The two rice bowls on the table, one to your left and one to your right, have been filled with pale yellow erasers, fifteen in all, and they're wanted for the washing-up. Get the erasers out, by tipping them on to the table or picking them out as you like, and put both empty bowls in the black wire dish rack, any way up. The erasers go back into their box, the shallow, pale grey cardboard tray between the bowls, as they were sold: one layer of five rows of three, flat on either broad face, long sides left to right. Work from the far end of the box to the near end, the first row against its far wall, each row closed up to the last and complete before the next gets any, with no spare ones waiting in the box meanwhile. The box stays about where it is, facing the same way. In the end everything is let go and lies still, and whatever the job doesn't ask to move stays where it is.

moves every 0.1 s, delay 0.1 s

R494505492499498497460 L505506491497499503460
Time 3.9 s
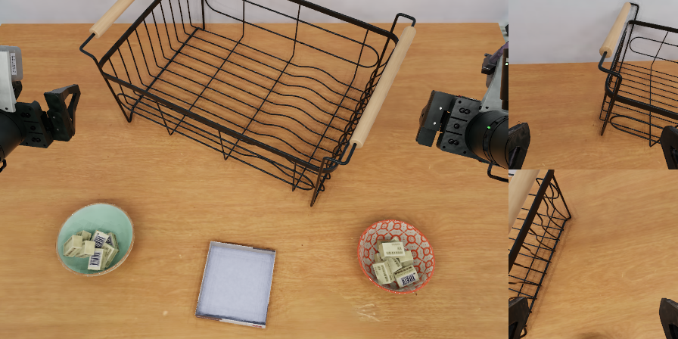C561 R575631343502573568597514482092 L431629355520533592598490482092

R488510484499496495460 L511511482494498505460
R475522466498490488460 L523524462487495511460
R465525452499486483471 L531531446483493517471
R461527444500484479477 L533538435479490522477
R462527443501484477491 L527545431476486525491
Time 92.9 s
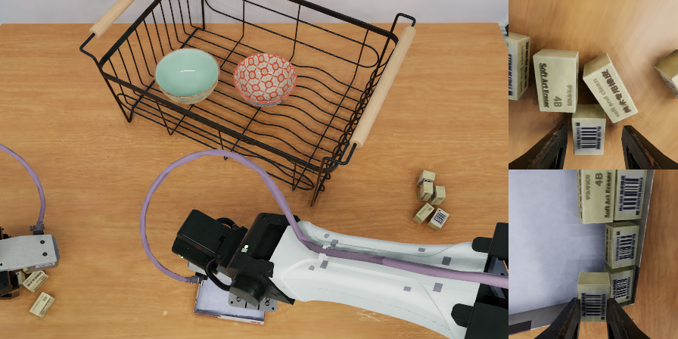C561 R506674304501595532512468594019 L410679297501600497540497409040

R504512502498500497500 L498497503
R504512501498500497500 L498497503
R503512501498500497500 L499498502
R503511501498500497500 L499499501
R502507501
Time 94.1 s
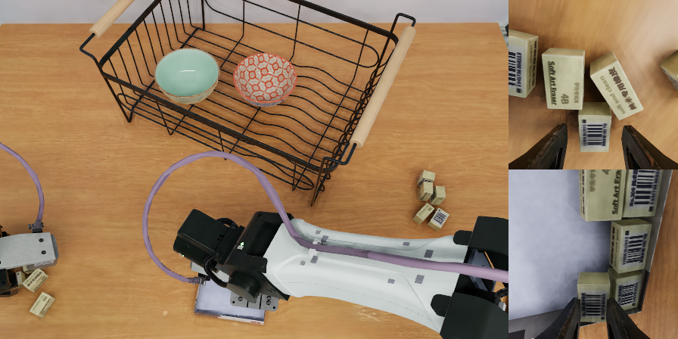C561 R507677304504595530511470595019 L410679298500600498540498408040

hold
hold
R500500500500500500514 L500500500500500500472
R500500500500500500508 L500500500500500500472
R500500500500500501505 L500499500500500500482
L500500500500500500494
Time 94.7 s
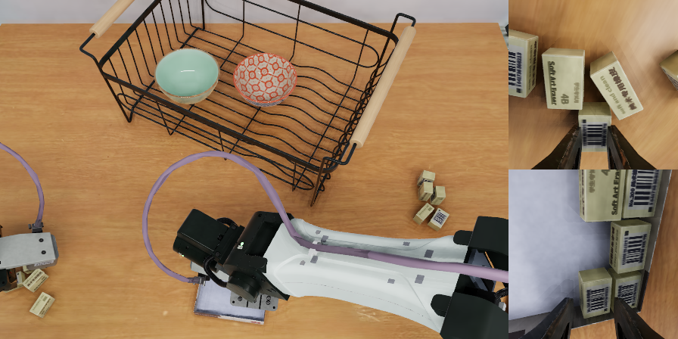C561 R507677304504595530511470595028 L410679298500600498540498408019

L500500500500500500494
L500500500500500500494
L500500500500500500504
R504488500 L500488500
R507475500500501500500 L501477500
R532468502499508501500 L521465501503503500500
R556462506499514503500 L542459500504507500500
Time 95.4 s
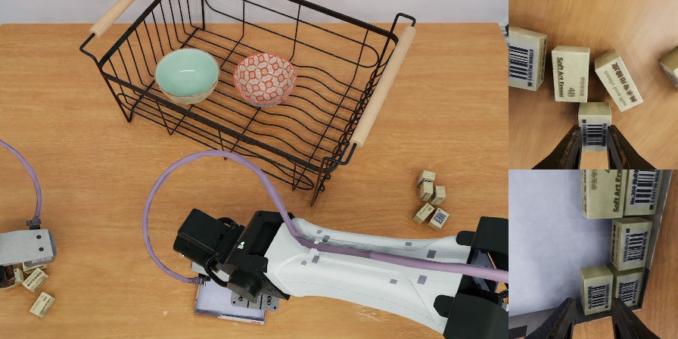C561 R508675304504596529511471595027 L409675300500600500540500408019

R582471507499520504500 L569472496504511499500
R597487503497522502500 L582486494504511498500
R599500499495522501500 L585499493504509498500
R594506499494521502500 L583505494504506499500
R590506508494527504500 L581508495505505500500
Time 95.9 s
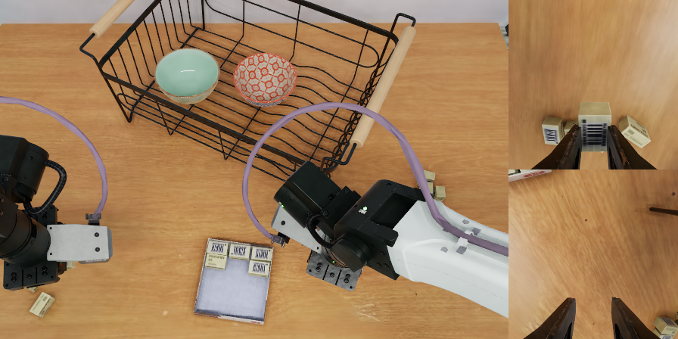C561 R539665310505596529539471587027 L437665301502599511517510402019

R586504515494531506500 L579508501507504501500
R572504532493542509514 L579506507510503501500
R561507542492550512514 L582501514513504499500
R540505558492557514509 L585498517515505498500
R527504567493563516500 L587498517515506497500
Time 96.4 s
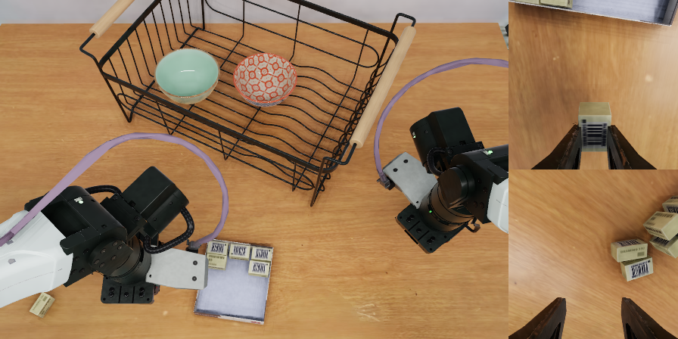C561 R572666322510598518581481555040 L469667299503599516498516401019

R518504567494566516500 L581503516514506498500
R515506561493568517500 L576507514513506498500
R511512538492554513500 L551513512510503498500
R506518518492540510500 L531517510508500498500
R500516497493524506500 L513512509506498499500
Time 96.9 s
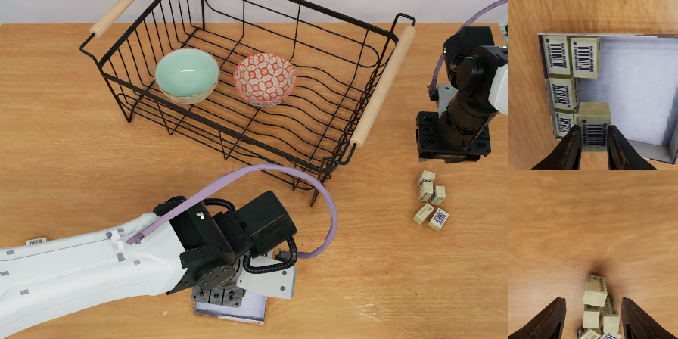C561 R581668350503599511599498488040 L497670302507596525486526404019

R497510492494514504500 L506507508506497499500
R497505495496508503500 L503506505504498500500
R498504495497505502500 L502505504504498500500
R499504496497503502500 L501506503503498501500
R499504496497503501500 L501506502503498501500
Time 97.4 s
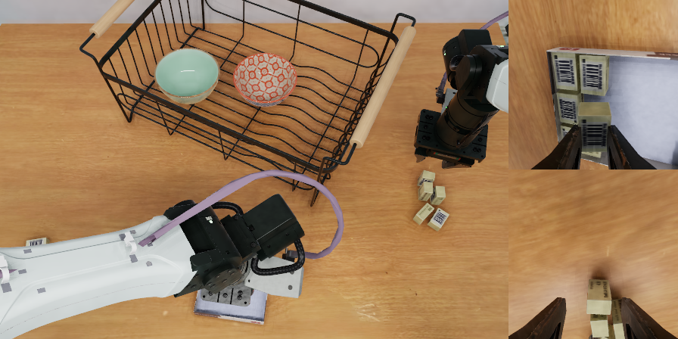C561 R581670350501600508596501474040 L499671303509596528487529405019

R500504496497502501500 L500506502
R500504497 L500505500
R500502499 L499504499
L498503498
L498502499
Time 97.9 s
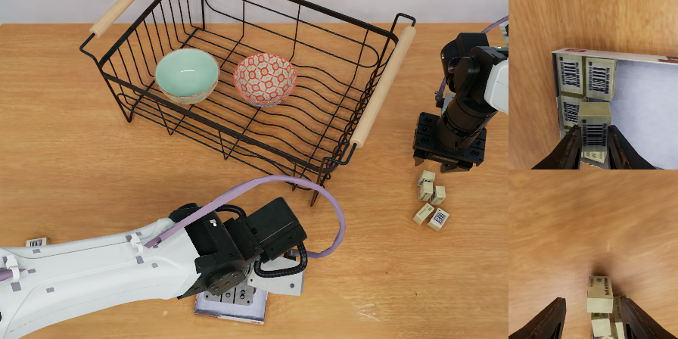C561 R580671349500600505596501472040 L499672304508595531489532406019

hold
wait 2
R501503497498499500500 L499500500502500500500
R502506495497498500500 L497500500505500500500
R502510494495498500500 L497500500505500500500
R502513494495499500500 L499497501504500500500
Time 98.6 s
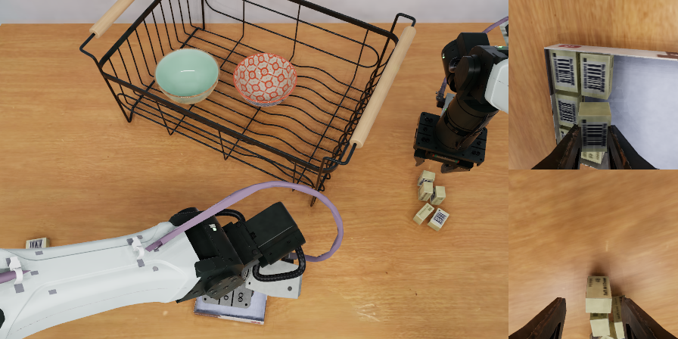C561 R581672349500600504596501471040 L498674304506595532488533406019

R500513495495498500500 L503492503503499498500
R500510496496498500500 L504491504502499497500
R500506497 L504491503502499497500
R500502498 L504491503502500497500
L504492503502500497500
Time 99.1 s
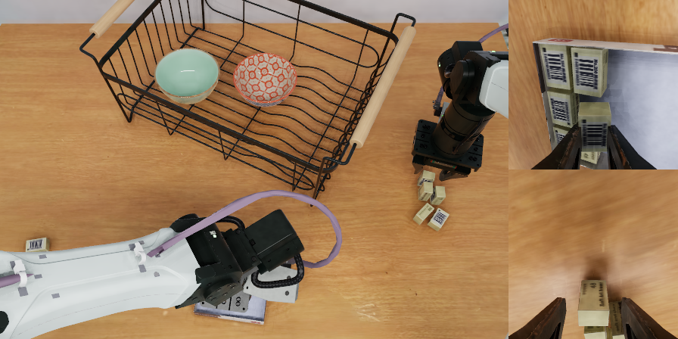C561 R581676347500600499596499471040 L497675303505594533488534407019

L504492503
L503493502
L502495501
R500500499500498500472 L501497501
R500500499500499500472
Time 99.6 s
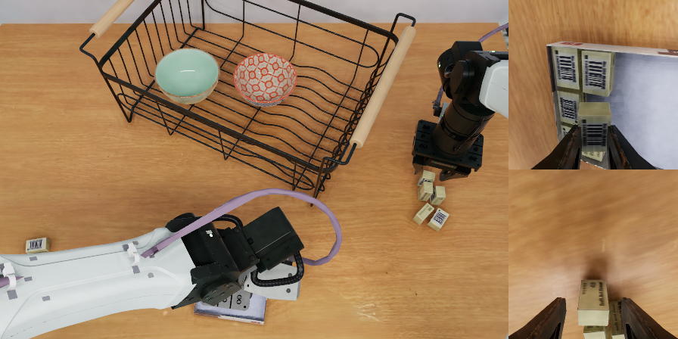C561 R581676347500600498596499472035 L498673304507593535489536407019

R500500499500499500482
R500500499500500500494
R500500499500500500494
R500500499500500500494
R501487500501501499504
R501473500503502498500
R512462501518514489500
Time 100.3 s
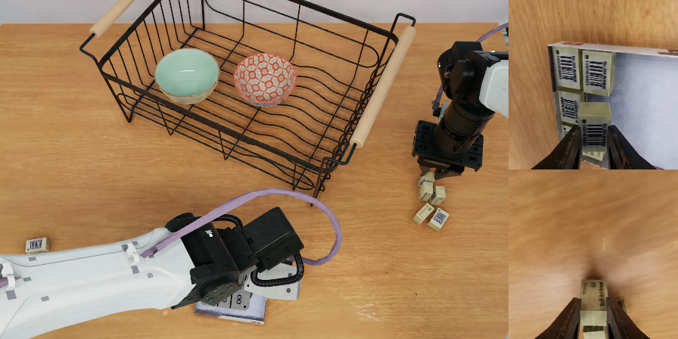C561 R581675347500600498596499473019 L498673304507593535489536407019

R523452504533526479500
R533457505547536471500
R539464515556541466500
R533483523550536471500
R529494526541530477500
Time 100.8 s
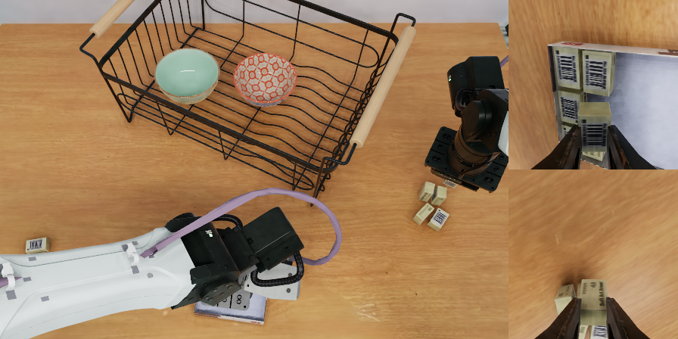C561 R588666341526593526584491447019 L498673304507593535489536407019

R521497527531521485500
R515498523523514490500
R508503518516509493500
R505509513511506495500
R503512508508504496500
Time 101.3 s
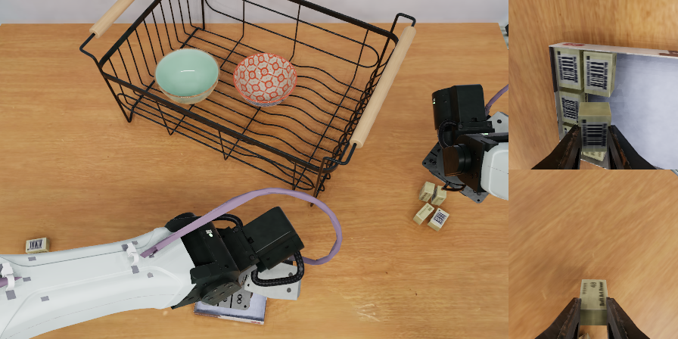C561 R594669346544580541572496430019 L498672304507593535489536407019

R502512506507504496500
R501508506507503496500
R502506507507503496500
R501504506506503496500
R501502505506503496500
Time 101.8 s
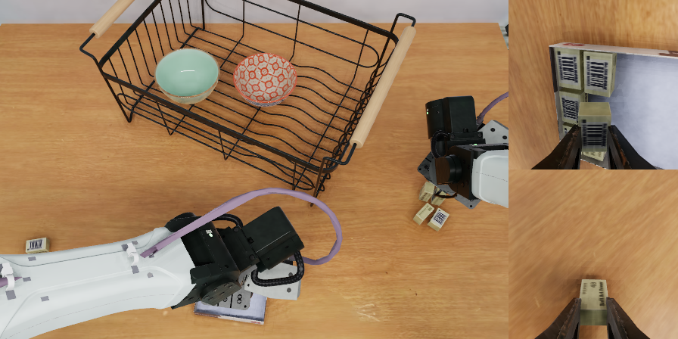C561 R594674346545579541571496430019 L498672304507593535489536407019

R501500504505503496500
R501499504505502497500
R501498503505502497500
R501499503505502497500
R501499503505502497516
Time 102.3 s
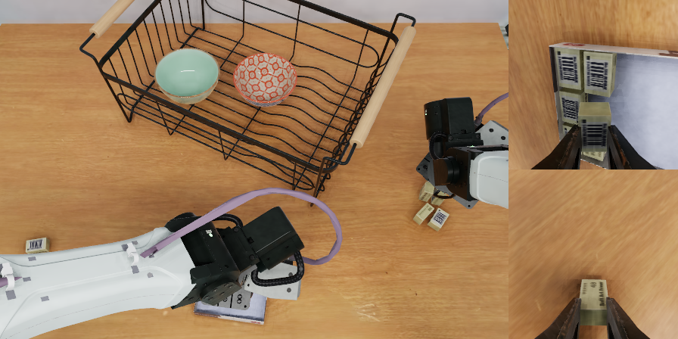C561 R594675347545579542571497429019 L498672304507593535489536407019

R501498502504502497516
R501498503503502498512
R502499501
hold
hold
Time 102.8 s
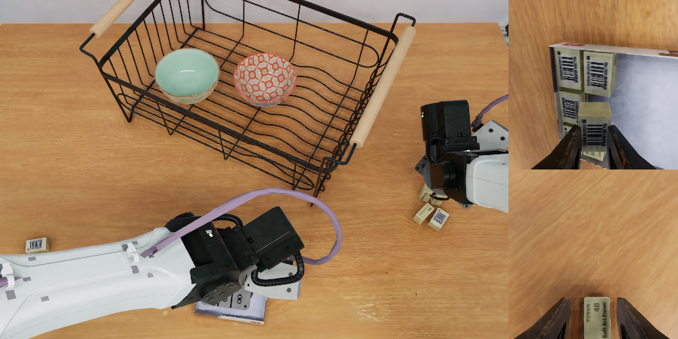C561 R594674348548575545569498428034 L498672304507593535489536407019

R498492497
R495483495
R495481496488499514500
R496477499478499527500
R497478505471499540500
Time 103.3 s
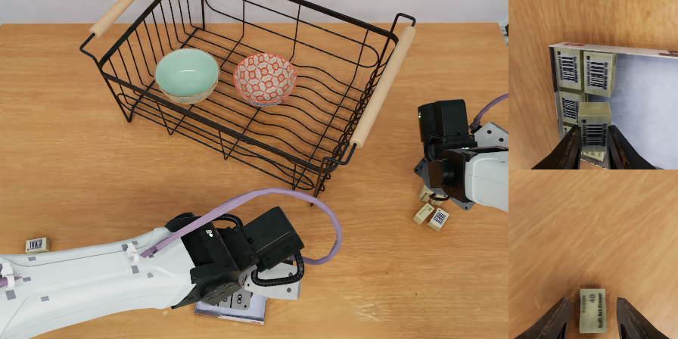C561 R593673347546579541569497428034 L498672304507593535489536407019

R498492499464498547500
R490518481464494541507
R480528470468492534507
R475518467478493524505
R478501480488494516500
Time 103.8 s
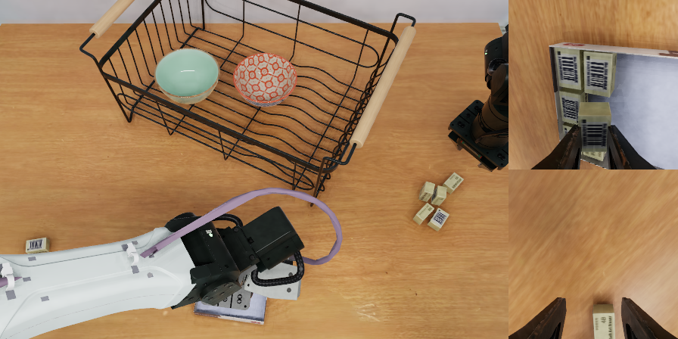C561 R598672352513598514566502425040 L498672304507593535489536407019

R486492491495496511500
R490490496498497508500
R492491496498497507500
R492492497498497506500
R494493498499498505500
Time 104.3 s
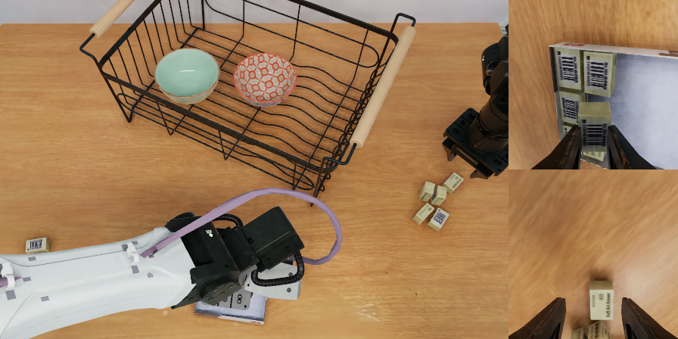C561 R595673349505600508568502427040 L498672304507593535489536407019

R495496498499499504500
R498498497
R500498499
R502498500
R502499501
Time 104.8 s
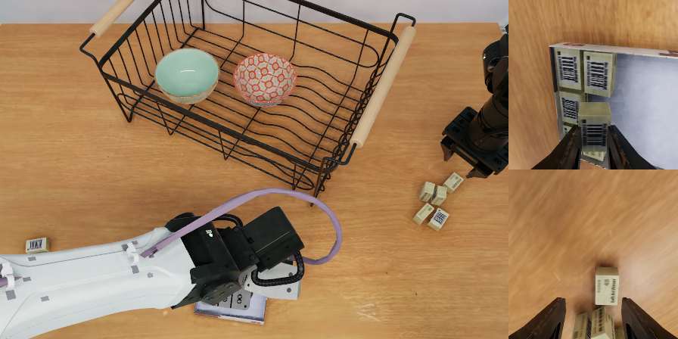C561 R593671348500600506570504429040 L498672304507593535489536407019

R502499501
R502499501
R502499501
R502499501
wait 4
R500499498501499499500 L500503499499500501500
R499498494502498499500 L499506499499500502500
R499504492500498500500 L498510499498500503500
R498509491497498500500 L497515498497500504500
R499515493496498500500 L496516498497500505500
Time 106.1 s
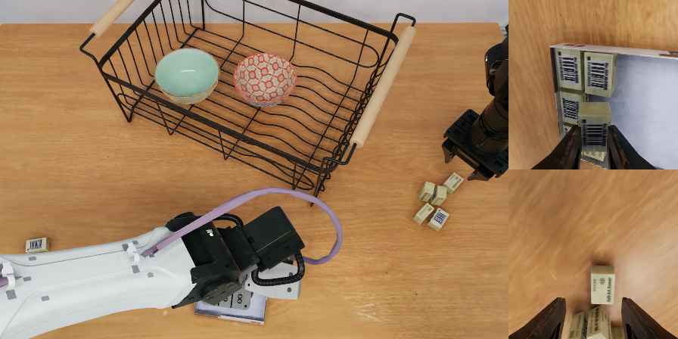C561 R593672347500600506570504429040 L498673304507593535489536407019

R499522492493498501500 L496515497497500505500
R498525491492498501500 L498511499498500503500
R498528489491499501500 L499508502
R498523491493499501500 L500506503
R499517493495499500500 L501505504
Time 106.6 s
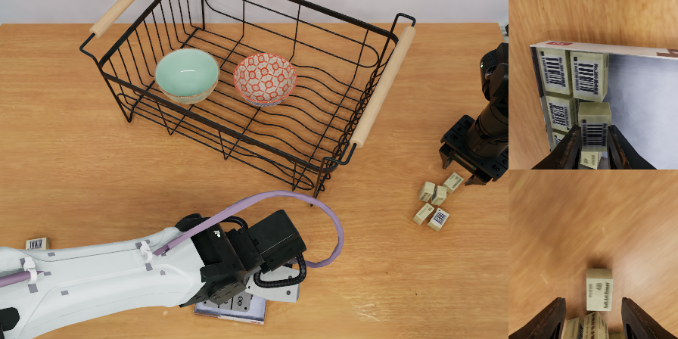C561 R593675346500600502570502429040 L498676304504594533487533407019

R499513494496499500500 L501505503
R499513493496499500500 L499506502
R499513493496499500500 L498507501
R499513493496499500500 L497507501
R499512493496499500500 L497507501
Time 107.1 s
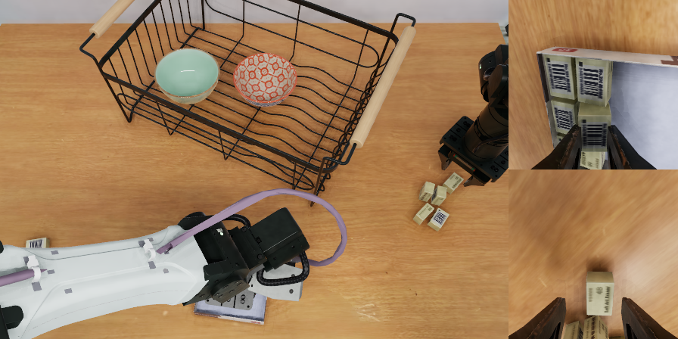C561 R593676346500600502570501429040 L499675304504594534487534407019

R499509495497499500500 L497506501
R500504498 L498506501
L499503501
hold
hold
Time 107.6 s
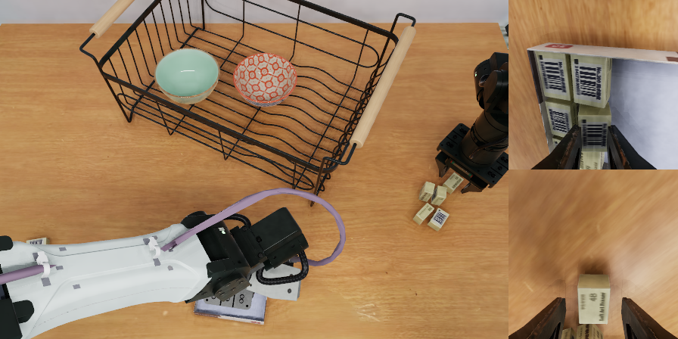C561 R593679345499600499571499430040 L498677305502595533487533406019

hold
hold
R500499500500500500472 L501500500500500500514
R500499500500500500472 L501500499500500500508
R500499500500500500482 L500500499500500500505
R500499500500500500494
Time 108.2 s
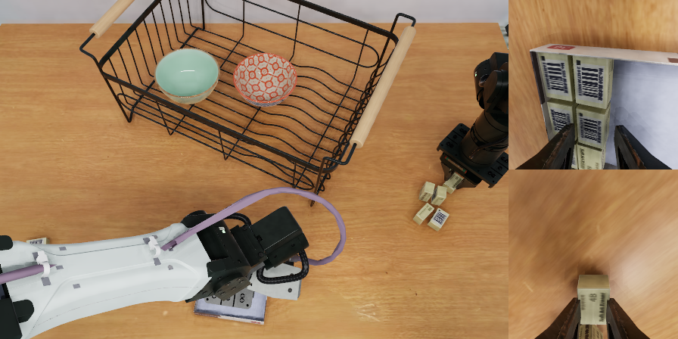C561 R593679345499600499571499430019 L498677305503594533487533406028

R500499500500500500494
R500499500500500500494
R500499500500500500504
R500488499 L497489499500498500500
R499476499 L494476499499495499500
R485464483501489498500 L473469499499475495500
R471453469503479497500 L453464499499456489500
R455458450505468495500 L433471499498439485500
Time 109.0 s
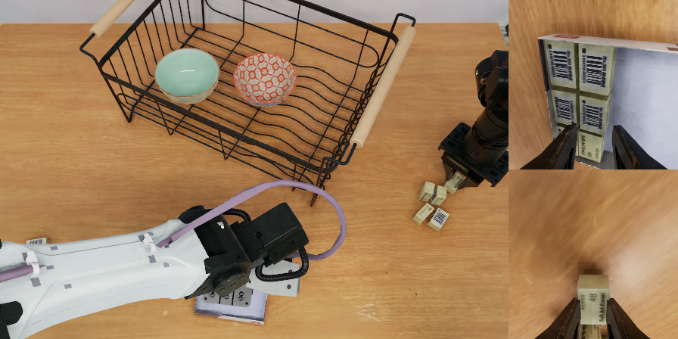C561 R592676343500600497573498432019 L496673305501595532495532405027

R442468438505460494500 L420485495496430485500
R439483434505456494500 L417500491494426486500
R441494438505454493500 L419506489493425485500
R442497446507453493500 L422505489494424484500
R440496451508452493500 L424502489496424483500
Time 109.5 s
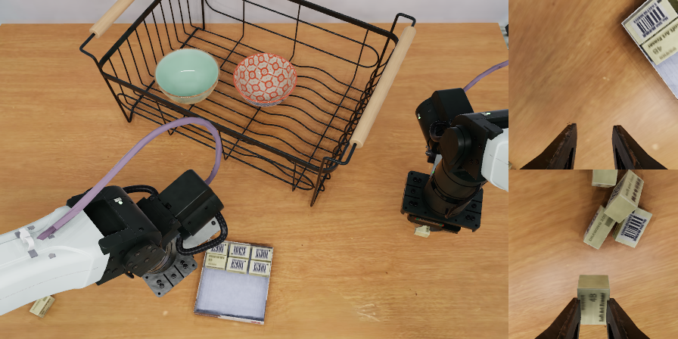C561 R569667317506600503597494478019 L468666306493596528572524435027

R435495457509450493500 L427502489496425483526
R431496461509448493500 L428503488495426484526
R427498470508446492500 L429505487494427484516
R424499478508444492500 L430505486494428483500
R420499493509442492500 L434510484494431483500
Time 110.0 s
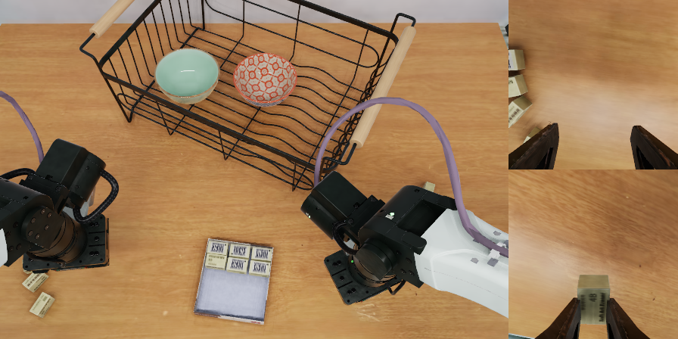C561 R542667298509598515587485548019 L439665306491598518597505522052

R413496507510439493500 L438514484494434483500
R413497515510440495500 L461521486495453487500
R417499516509442495500 L482527488496471491500
R442506512507457497500 L500523492497488494500
R462511509506471499500 L504515496499494496500
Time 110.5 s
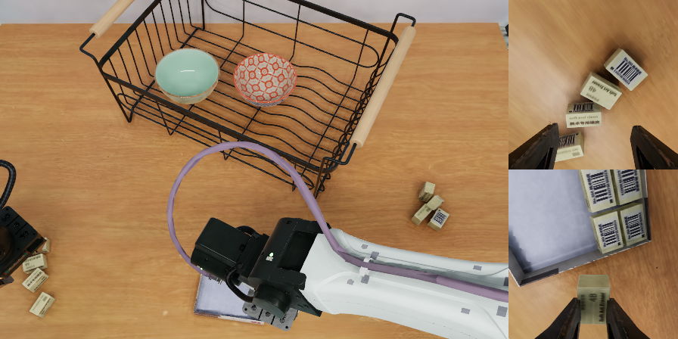C561 R512669297503597526531475591019 L419670303496599509561495579052

R480507506505485501500 L502507499500497498500
R488502505504492501500 L501505498
R491501502503496501500 L501505496
R494500501502497501500 L501505495
R494500500 L501505494
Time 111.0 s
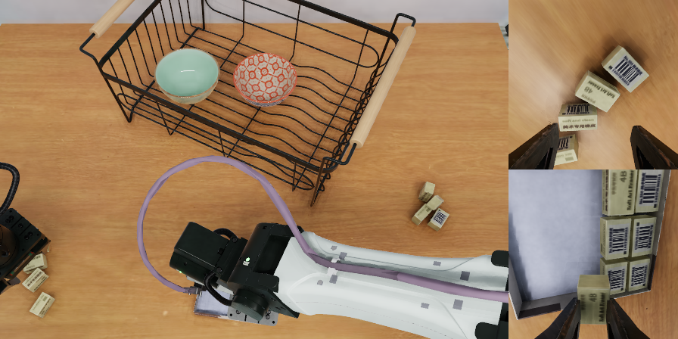C561 R506672298500596529514471595019 L419671303498599510559493580052

R494500500 L500504495
R495500500 L500502497
R497500500
hold
hold
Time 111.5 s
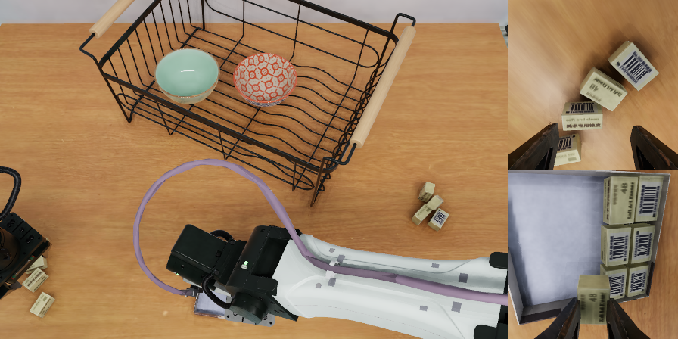C561 R505671298498595530513470595019 L420672302498600509559494581052

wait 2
R501504499499500499500 L500502501
R502508499498500498500 L501505502499502500500
R503512498498500496500 L501509500497502500500
R504515498497500495500 L501512498494502500500
R504514498497500496500 L501513496493501499500
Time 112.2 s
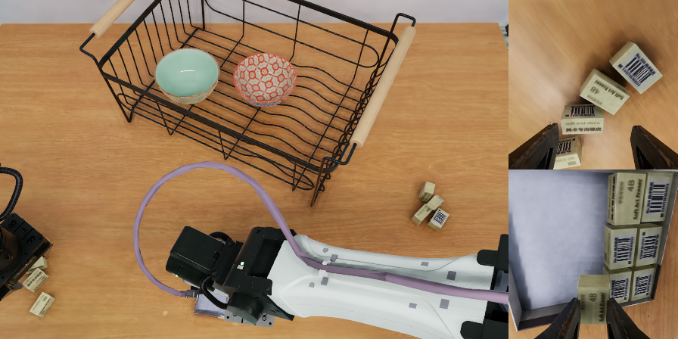C561 R505674298500596529512471595019 L420674302498600507558495581052

R504511498498500497500 L502512495493501499500
R503505501 L502509496495501499500
R502502502 L501507497496502500500
R503501504 L501504498497502500500
R504501505 L501502498
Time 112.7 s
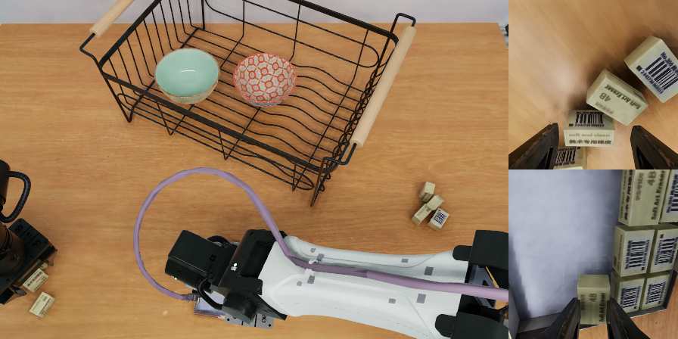C561 R505677298503596528511472595019 L420678300500600499558501581052

R504501505
R503501503
R503501503
R503501503
R503500503
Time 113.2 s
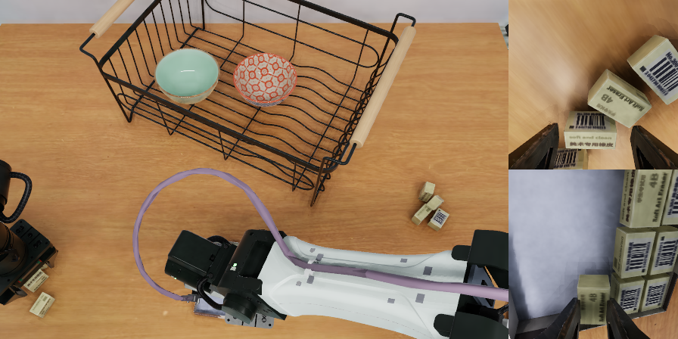C561 R505677298503596528509472595019 L420679300500600498558502581052

R503500502
R502500501
hold
hold
hold
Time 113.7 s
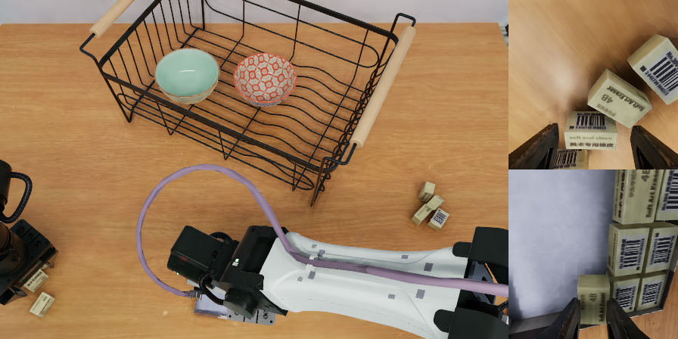C561 R506677299503596528511472595019 L420679300500600498559502581052

hold
hold
hold
R499500499499500500514 L500499501501500500472
R499500499499500500508 L500499501501500500472
R499500500500500500505 L500499501501500500482
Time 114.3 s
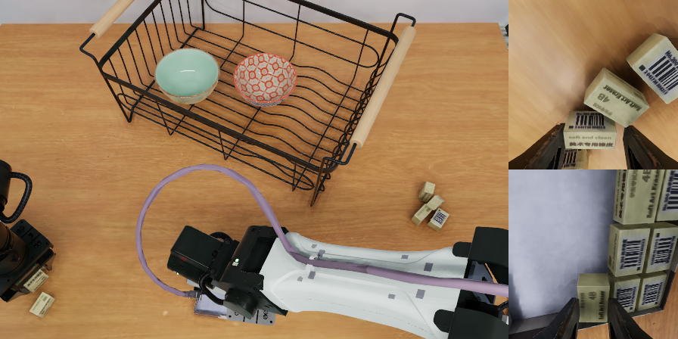C561 R506677299503596528511472595021 L420679300500600498559502581042

L500499502501499500494
L500499502501499500494
L500499502501500500494
L500499502501500500504
R500488501 L500489501
R501477501 L500478501
R524467502498502501500 L506461503510506508500
R546460502496504502500 L512449503519513515500
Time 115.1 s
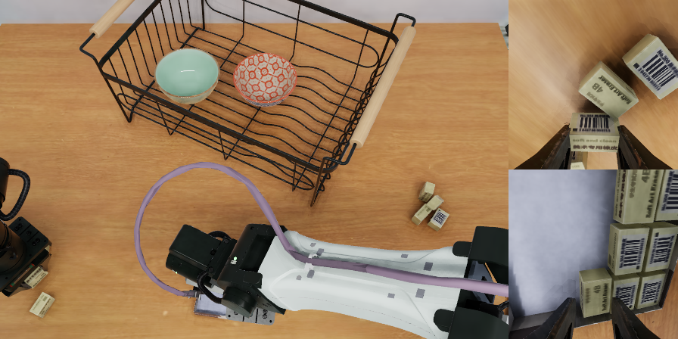C561 R506677299504596527510472596027 L420677300500600498559501581031

R572465503493506503500 L520459502530522525500
R586476500492505502500 L520475501536525532500
R590491499490504501500 L516499500537523536500
R588501499488501500500 L511508507540520537500
R582502508489500501500 L501508516536511528500
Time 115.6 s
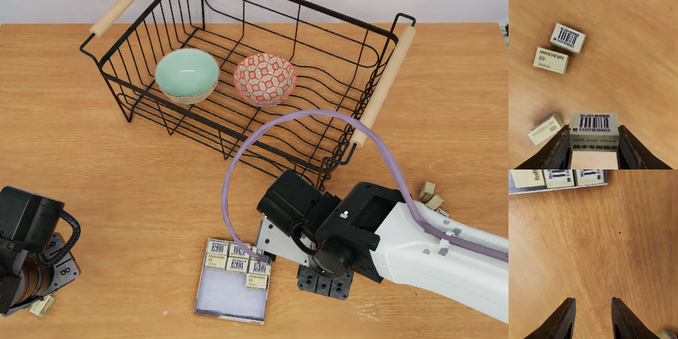C561 R533666305503598521524479595027 L433665299483589542587495548031

R577501516489498502500 L496505520531504520500
R568501528491496502514 L490503521523496510500
R561502536491494502514 L492505517517494505500
R548500550493492503509 L494509512511495503500
R540499562495491503500 L495512508508496503500
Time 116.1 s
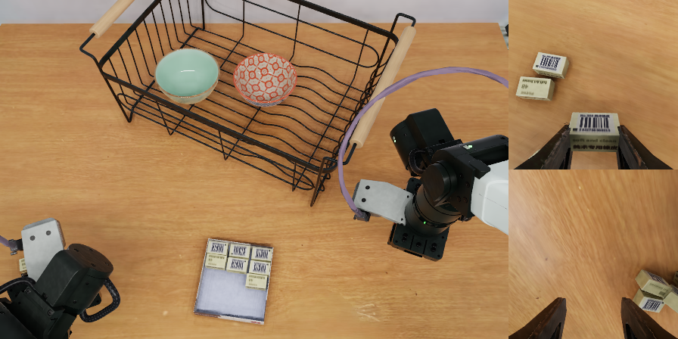C561 R565667317504599509534490593040 L434670302473572564593502537031

R532500562497491503500 L495513507507496502500
R528502557497493503500 L495513506507496501500
R517507535497494503500 L495510505506496501500
R508511518497495503500 L495507505506496501500
R500508502497495503500 L495504505506497501500
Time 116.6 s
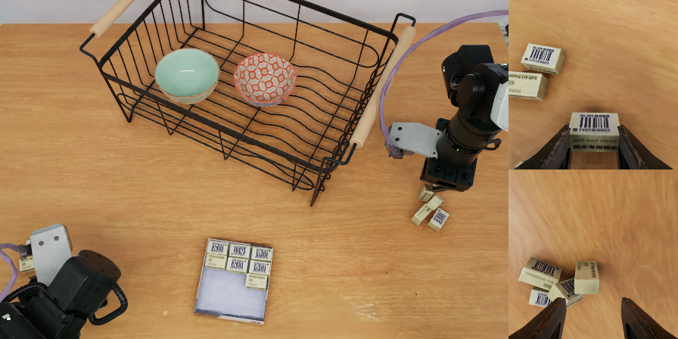C561 R579669341503600506531493595040 L434676303472571565593502538031

R496503500499496503500 L494504503506497501500
R495499500500498502500 L493503502505497502500
R496498501 L493502502504497502500
R496498501 L493501502504497503500
R496498501 L493500501504497503500
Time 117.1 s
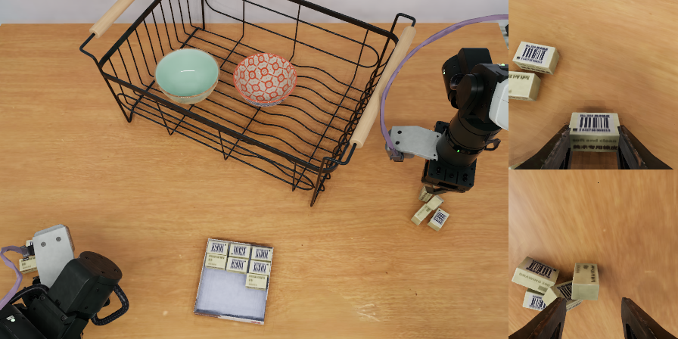C561 R580671341502600504529495596040 L435677304473570566593500538031

R496498501 L493500501504497503515
R497498500 L492500501503497503515
R498498500 L493501500503497502512
R499498500 L495500500502498502500
L497500500
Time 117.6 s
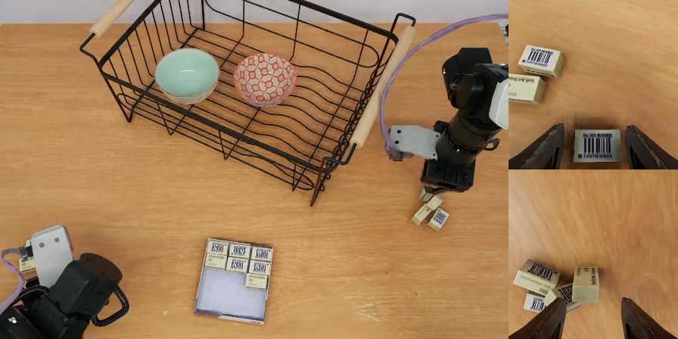C561 R579671341501600504529496596040 L433677304470568567592501539044

hold
L502489496499502500500
L504479492498504500500
L504478494487523506500
L505479499478540511500
